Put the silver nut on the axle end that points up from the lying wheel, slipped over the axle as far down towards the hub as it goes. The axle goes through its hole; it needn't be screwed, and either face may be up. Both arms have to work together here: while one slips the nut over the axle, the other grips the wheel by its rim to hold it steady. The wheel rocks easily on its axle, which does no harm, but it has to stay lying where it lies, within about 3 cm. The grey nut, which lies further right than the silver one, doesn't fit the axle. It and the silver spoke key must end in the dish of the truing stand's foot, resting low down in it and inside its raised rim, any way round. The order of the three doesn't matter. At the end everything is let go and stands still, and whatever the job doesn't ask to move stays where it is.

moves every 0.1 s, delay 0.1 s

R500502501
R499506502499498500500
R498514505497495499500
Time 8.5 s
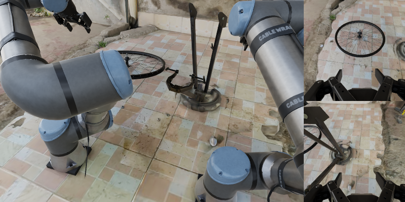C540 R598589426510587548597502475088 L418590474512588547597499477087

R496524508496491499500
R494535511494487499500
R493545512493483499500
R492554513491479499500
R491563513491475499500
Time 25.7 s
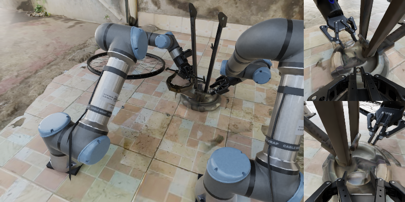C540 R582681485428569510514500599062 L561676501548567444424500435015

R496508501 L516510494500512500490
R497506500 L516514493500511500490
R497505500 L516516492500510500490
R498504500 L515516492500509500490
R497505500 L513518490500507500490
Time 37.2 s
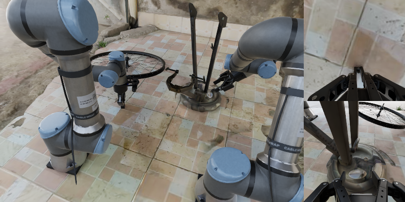C540 R587673484428569510514500599071 L457693463500600500499500400014

L500501499500500500486
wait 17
L500498501
L500492507498500501490
L500482515496500501490
L500469526495499502490
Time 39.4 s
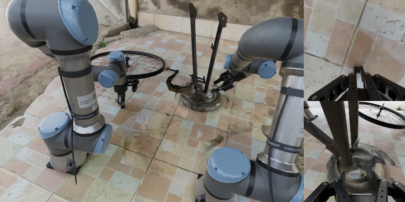C540 R587673484428569510514500599071 L457693463500600500499500400014

L499456533493499502490
L498443538492499502490
L497432539491499503490
L495425536491499503490
L494422531491500503490
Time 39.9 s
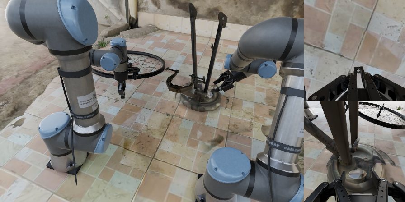C540 R587673484428569510514500599071 L457680473498600492501492400014

L494424525492500502490
L494432518493500502490
L495447512495500501490
L496464507497500501490
L498478504
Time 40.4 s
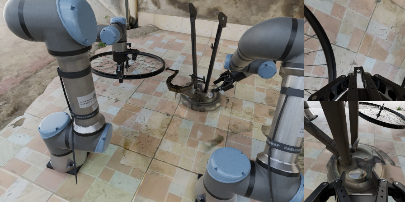C540 R587673484428569510514500599071 L455660480496599484501484401014

L499487502
L499493501
L499495501
L500497500
L500498500
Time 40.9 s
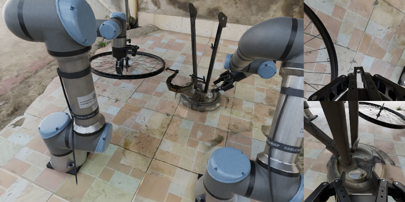C540 R587673484428569510514500599071 L455656480496598483501483401014

hold
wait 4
L500499503
L501497511
L502492524
L503488540
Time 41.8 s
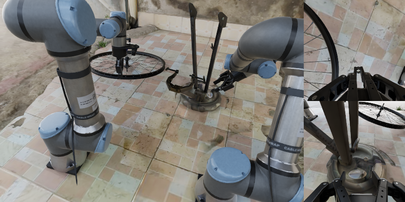C540 R587673484428569510514500599071 L455655481496599484501484401014

L504484556
L505481571
L505480583499500500490
L505481593
L505483600
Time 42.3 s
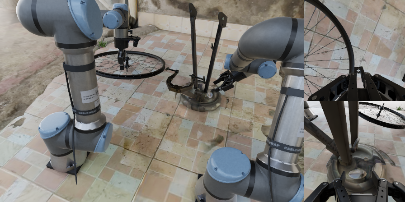C540 R587673484428569510514500599071 L456650498496599483501483401014

L504486605
L503490606498500500490
L502495605
L501500601
L499505595
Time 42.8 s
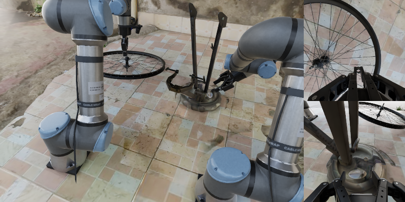C540 R587673484428569510514500599071 L457645530496598482501482402014

L498510588
L497514579499501500490
L496517569
L496518558
L496518547
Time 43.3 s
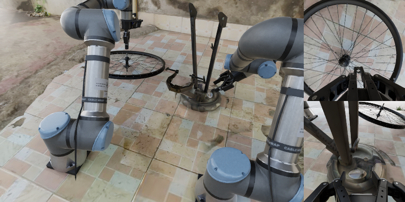C540 R587673484428569510514500599071 L456647555496598482500482402014

L497516536
L497513526
L498509516
L498507509
L499505505
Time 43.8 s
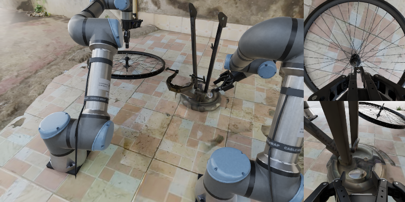C540 R587673484428569510514500599071 L455651566496598482500482402014

L499504502
L499503501
L499503500
L499502500
hold
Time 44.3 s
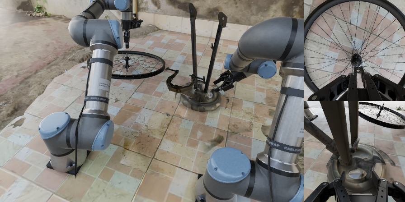C540 R587673484428569510514500599071 L455651567496598481500481402014

hold
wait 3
R500495498
R500482492500499497500
R499462482500498495500
R498440469501496491500
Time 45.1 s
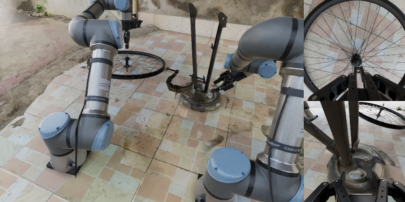C540 R587672484429569510514500599071 L454652567495598481500481402014

R496419454501494488500
R494402437501493485500
R493392419501492483500
R494415432501494486500
R493414419501494485500
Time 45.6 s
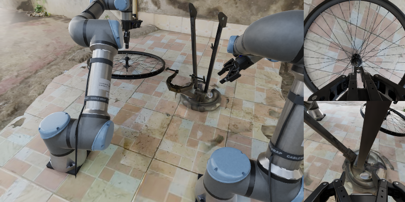C540 R586648470437578507509497600071 L454652567495598481500481402014

R493416407501493484500
R495435424500495487500
R495435411500494486500
R495439404500494485500
R495442396501494485500
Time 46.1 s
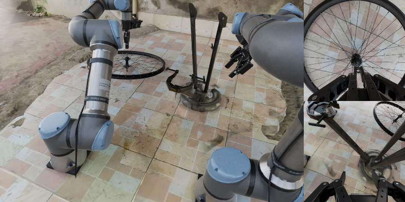C540 R585624445449586505502496600071 L454652567495598481500481402014

R496448396501494485500
R497459406501495487500
R498472427501496490500
R499483452500497494500
R500491472500498496500
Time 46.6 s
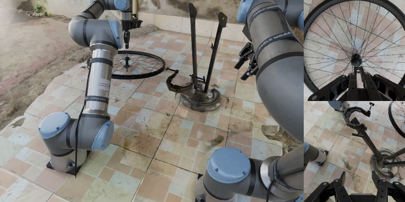C540 R584609417461592504496494600071 L454652567495598481500481402014

R500496485
R500499493
R500500496
hold
hold
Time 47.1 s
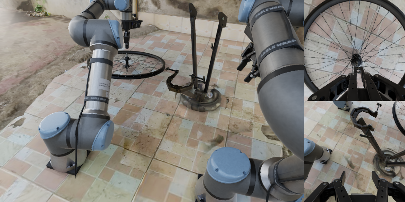C540 R584608412464593503494494600071 L454652567495598481500481402014

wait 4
R498497503500498500500
R491488511499494498500
R480474521498486496500
R466458532497478493500
R450444541496469490500
